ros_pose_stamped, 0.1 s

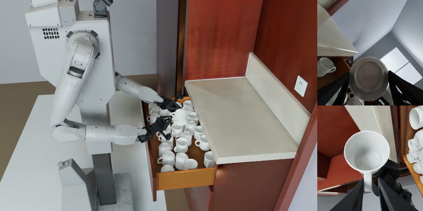R 448 -136 266, 85 52 11, -13 40 -91, 26. L 518 -84 279, 43 -88 21, -62 -12 77, 67. Base. Camera 200 -1549 1342, 10 82 -56, 99 -12 0
right_pose: {position: {x: 0.4483, y: -0.1359, z: 0.2663}, orientation: {x: -0.501, y: 0.442, z: -0.217, w: 0.711}}
right_gripper: {position: 0.0258}
left_pose: {position: {x: 0.5184, y: -0.0844, z: 0.2785}, orientation: {x: 0.623, y: -0.064, z: 0.411, w: 0.662}}
left_gripper: {position: 0.0666}
base: {forward: 0.0000, left: 0.0000, turn_left: 0.000}

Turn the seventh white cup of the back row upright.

right_pose: {position: {x: 0.4480, y: -0.1364, z: 0.2652}, orientation: {x: -0.502, y: 0.442, z: -0.217, w: 0.711}}
right_gripper: {position: 0.0263}
left_pose: {position: {x: 0.5185, y: -0.0844, z: 0.2785}, orientation: {x: 0.623, y: -0.064, z: 0.411, w: 0.662}}
left_gripper: {position: 0.0258}
